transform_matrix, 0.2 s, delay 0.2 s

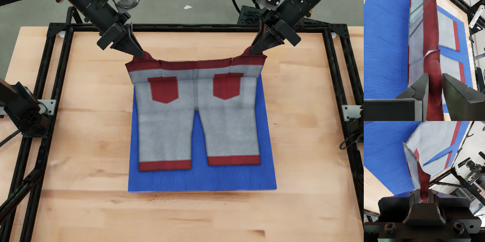R 126 -130 223, -45 64 -62, -81 -2 58, 12. L 113 143 225, -41 -68 -61, -80 -5 59, 11. Camera -309 22 801, 39 2 -92, 2 -100 -2
right matrix: -0.363 -0.814 -0.453 0.126 -0.765 -0.017 0.644 -0.130 -0.532 0.580 -0.617 0.223; gripper: 0.012
left matrix: 0.432 -0.804 -0.409 0.113 -0.735 -0.050 -0.677 0.143 0.523 0.593 -0.612 0.225; gripper: 0.011

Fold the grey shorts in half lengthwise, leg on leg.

right matrix: -0.383 -0.782 -0.492 0.144 -0.777 -0.015 0.629 -0.128 -0.499 0.624 -0.602 0.207; gripper: 0.000
left matrix: 0.455 -0.773 -0.442 0.132 -0.739 -0.052 -0.671 0.143 0.496 0.633 -0.595 0.210; gripper: 0.000
